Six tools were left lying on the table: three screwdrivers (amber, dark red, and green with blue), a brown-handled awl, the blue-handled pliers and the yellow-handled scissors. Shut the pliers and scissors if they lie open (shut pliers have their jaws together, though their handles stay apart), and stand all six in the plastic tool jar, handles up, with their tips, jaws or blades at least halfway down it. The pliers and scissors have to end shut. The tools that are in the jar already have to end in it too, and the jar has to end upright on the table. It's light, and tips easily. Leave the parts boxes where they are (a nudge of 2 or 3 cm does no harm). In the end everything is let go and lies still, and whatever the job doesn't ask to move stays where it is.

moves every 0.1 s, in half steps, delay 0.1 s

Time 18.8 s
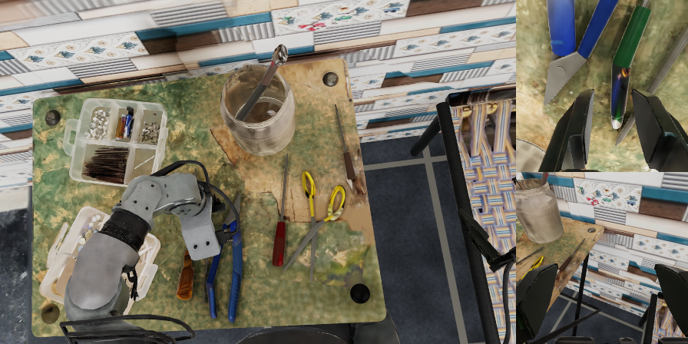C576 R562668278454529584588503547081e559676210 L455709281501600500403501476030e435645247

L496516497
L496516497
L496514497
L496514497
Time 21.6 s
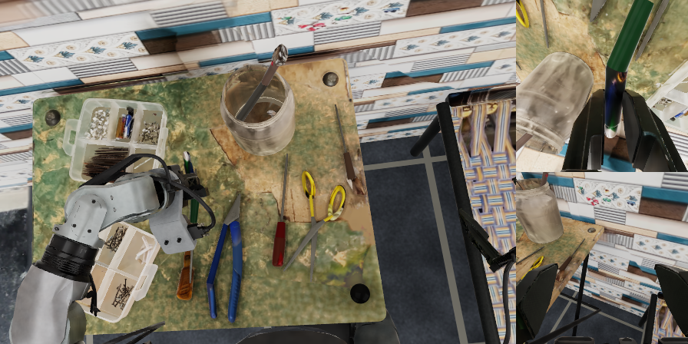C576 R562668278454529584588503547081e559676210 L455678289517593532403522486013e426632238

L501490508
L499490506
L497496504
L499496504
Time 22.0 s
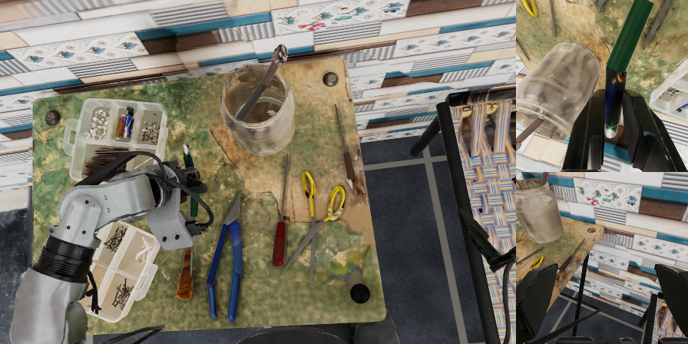C576 R562668278454529584588503547081e559676210 L456676290519592535404524488013e426633237

L498498502
hold
hold
hold
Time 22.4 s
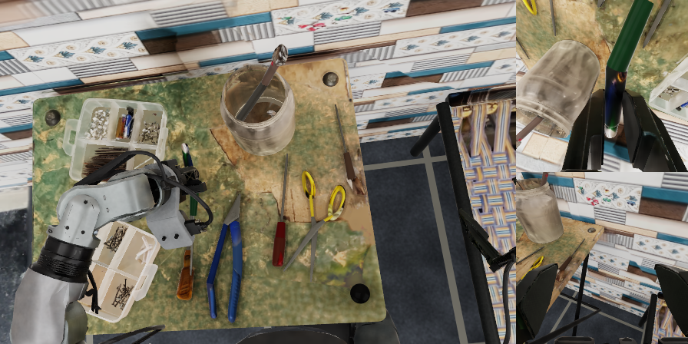C576 R562668278454529584588503547081e559676210 L455675290518592536404524487013e426633237

L505466523515502494490
L512430546530504488490
L517400565540504486490
L522394572542506486490
L528394575542506486490
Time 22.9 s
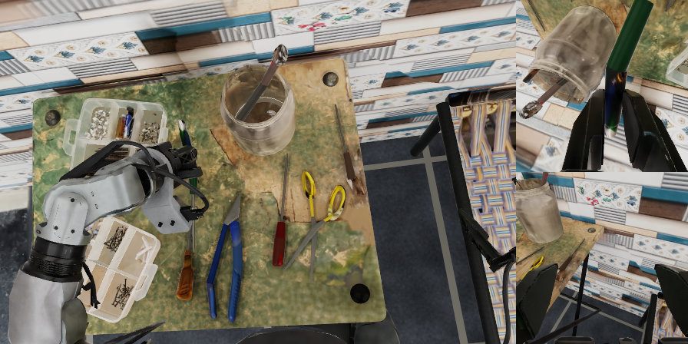C576 R562668278454529584588503547081e559676210 L458664298525583550405532494013e427631239

L528394575540506488490
L530396575540504488490
L532398575540504490490
L536402574542504490490
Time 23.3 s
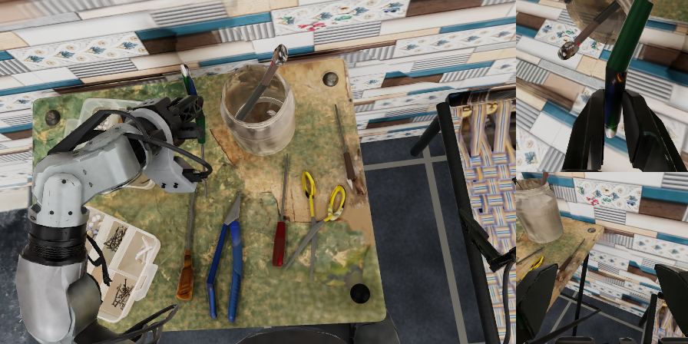C576 R562668278454529584588503547081e559676210 L464645311534565568409540508013e433627244

L540402574544504492490
L541416568546504492490
L540426562545504494490
L526454542537504497490
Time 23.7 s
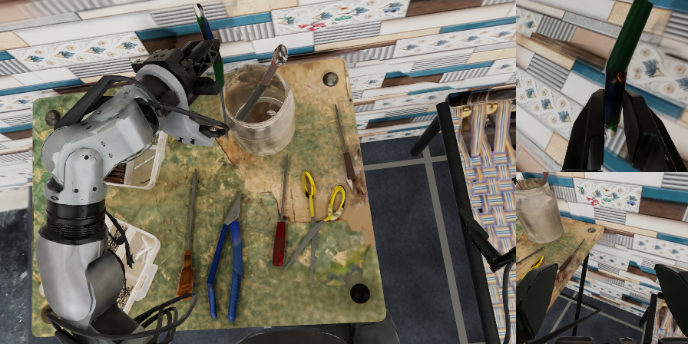C576 R562668278454529584588503547081e559676210 L473630324541544580412542522013e440624249

L515476524526504500490
L510492514520504503490
L515498508518504503490
L515496508518504503490
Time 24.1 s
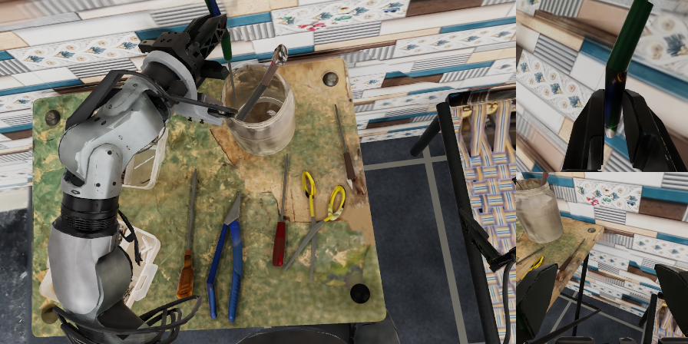C576 R562668278454529584588503547081e559676210 L475627329543531585413540529013e441626251

L513494506516504502490
L512490504510504501490
L508494499506502501490
L506496499e502508502
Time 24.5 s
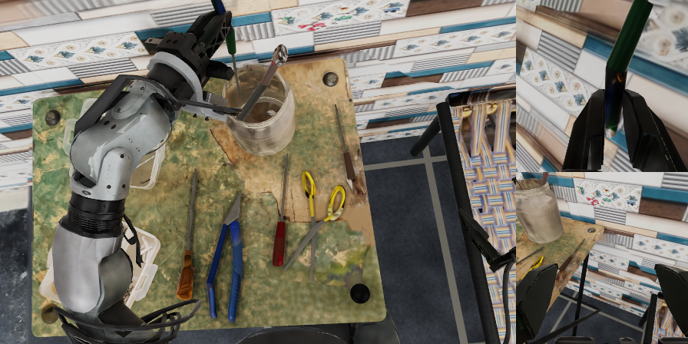C576 R562668278454529584588503547081e559676210 L476628330544526586413537533013e440628251

L506496499
L506490499
L504494499
L502498498
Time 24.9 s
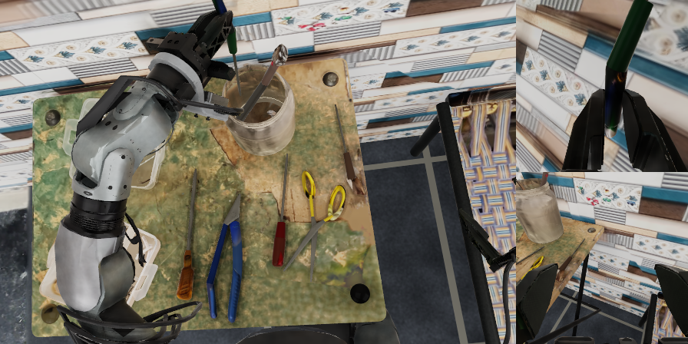C576 R562668278454529584588503547081e559676210 L477627330544525586413537533013e440629251

hold
hold
hold
hold
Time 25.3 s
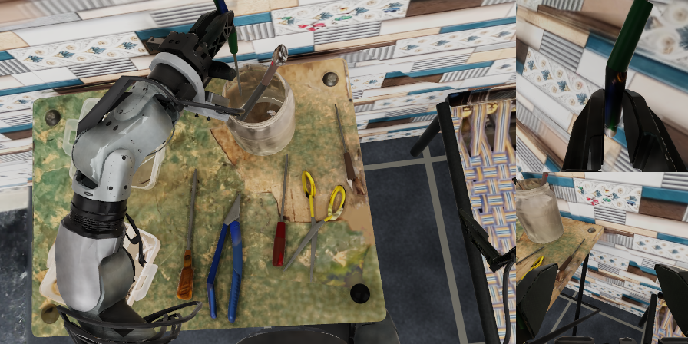C576 R562668278454529584588503547081e559676210 L477627329544525586413536534013e440629251

hold
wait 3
L498522500507500497490
L496546499515502496490
L498552500517502494490
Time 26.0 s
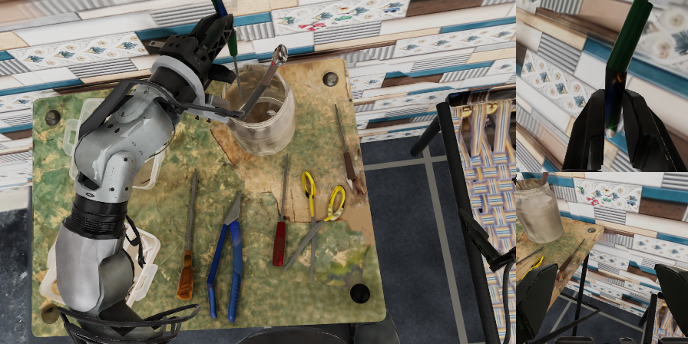C576 R562668278454529584588503547081e559676210 L476631330544524587413537534013e439631251

L503542496515504496490
L501540496511504495490
L496546497508502497490
L496550497508502497490
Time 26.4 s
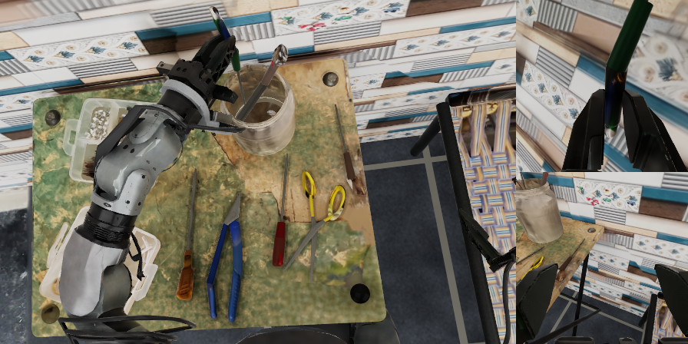C576 R562668278454529584588503547081e559676210 L475642329545518587415537537013e435640248

L496552497508502497490
L496554497507504497490
L496554497507504497490
L496552499506502499490
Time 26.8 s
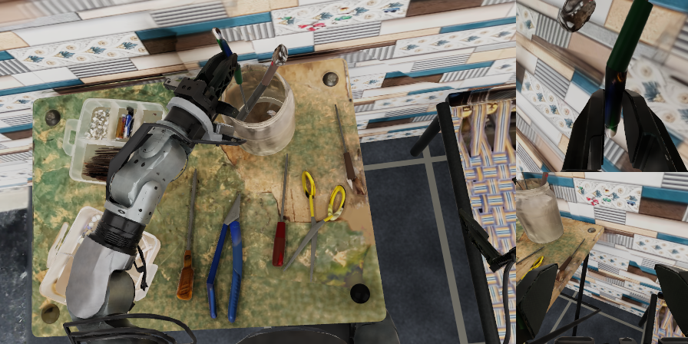C576 R562668278454529584588503547081e559676210 L474653328547515587416538539013e434646247

L492544501
L494534501504502499490
L494522501
L496520499
